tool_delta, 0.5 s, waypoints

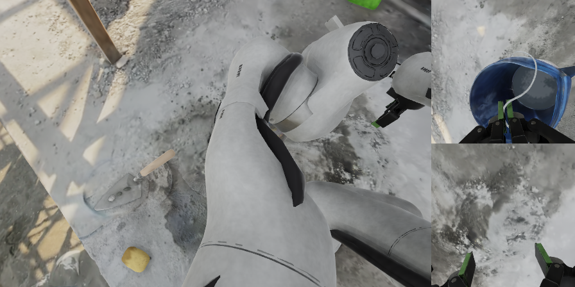R 553 659 338, 0 100 1, 72 -1 69, 87. L 182 499 377, -2 85 53, 74 38 -56, 6. Camera 876, 0 94 35, 100 0 0

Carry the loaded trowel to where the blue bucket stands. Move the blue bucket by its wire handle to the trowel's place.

R500500500500500500501 L542502520498502504494
